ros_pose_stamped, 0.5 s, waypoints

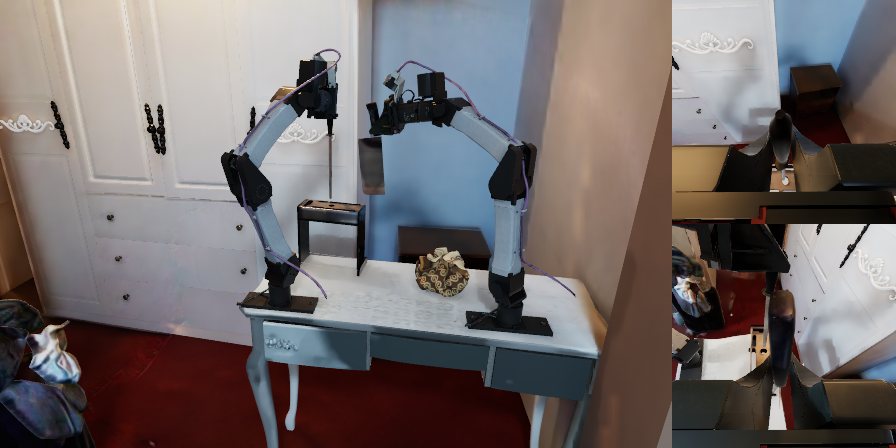R 260 81 464, 26 96 -14, 95 -23 19, 16. L 285 214 501, 99 -10 -11, -10 -99 0, 18. Camera -1103 -40 674, 92 16 -35, 17 -99 0
right_pose: {position: {x: 0.2603, y: 0.0812, z: 0.4644}, orientation: {x: -0.554, y: -0.515, z: -0.555, w: 0.346}}
right_gripper: {position: 0.0160}
left_pose: {position: {x: 0.2855, y: 0.2138, z: 0.5009}, orientation: {x: 0.745, y: -0.038, z: 0.665, w: 0.034}}
left_gripper: {position: 0.0177}

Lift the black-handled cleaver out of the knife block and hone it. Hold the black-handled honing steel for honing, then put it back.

right_pose: {position: {x: 0.2577, y: 0.0795, z: 0.4676}, orientation: {x: -0.551, y: -0.515, z: -0.557, w: 0.347}}
right_gripper: {position: 0.0000}
left_pose: {position: {x: 0.2858, y: 0.2132, z: 0.4998}, orientation: {x: 0.747, y: -0.038, z: 0.663, w: 0.035}}
left_gripper: {position: 0.0000}
